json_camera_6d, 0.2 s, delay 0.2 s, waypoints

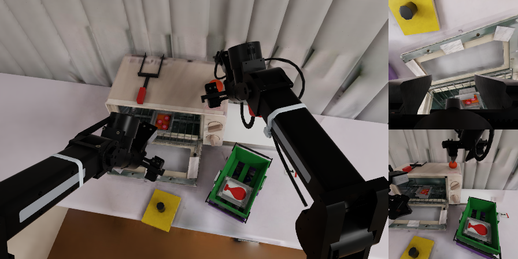R 88 -101 703, -17 -11 98, -96 23 -14, 65. L -137 89 720, 21 19 96, -88 -40 27, 69. Camera 793, 0 -53 -84
{"right": {"position": [0.088, -0.101, 0.703], "rotation": [0.206, 0.969, 0.139, -0.964, 0.225, -0.139], "gripper": 0.065}, "left": {"position": [-0.137, 0.089, 0.720], "rotation": [-0.434, 0.897, -0.082, -0.877, -0.400, 0.267], "gripper": 0.069}}

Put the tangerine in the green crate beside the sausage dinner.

{"right": {"position": [0.077, -0.115, 0.711], "rotation": [0.212, 0.968, 0.137, -0.962, 0.231, -0.142], "gripper": 0.066}, "left": {"position": [-0.156, 0.103, 0.734], "rotation": [-0.348, 0.937, 0.013, -0.914, -0.343, 0.216], "gripper": 0.070}}
